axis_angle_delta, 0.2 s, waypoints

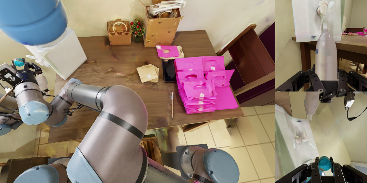R 475 464 226, 85 50 -16, -43 84 33, 33. L 498 518 -61, 57 -78 -25, -80 -59 1, 53. Camera 68 0 747, 41 -8 -91, -9 -100 4

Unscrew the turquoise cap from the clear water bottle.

right position: 0.5 0.3 -0.7; rotation: 0.66 -0.47 -0.59 1.4; gripper: 0.0
left position: 0.2 0.0 -0.1; rotation: -0.09 0.14 -0.99 0.2; gripper: 1.2
